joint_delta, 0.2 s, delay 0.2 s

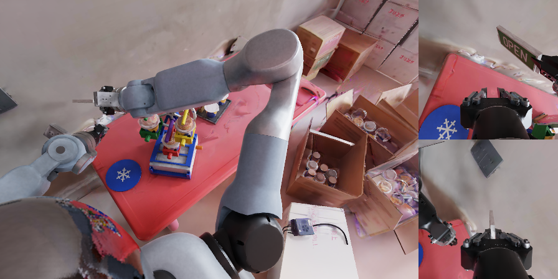R joints -109 -47 75 107 76 -22 14, 658 -103 300, 80 32 -50, 60 -45 66, 11. L joints -28 -63 59 -99 -145 -10 -57, 612 -75 191, 64 -35 -68, 12 -83 54, 26. Camera -22 -100 883, 44 -33 -83, -59 -81 0

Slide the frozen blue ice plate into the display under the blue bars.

R500500500500500500500489 L473471583537605575632501
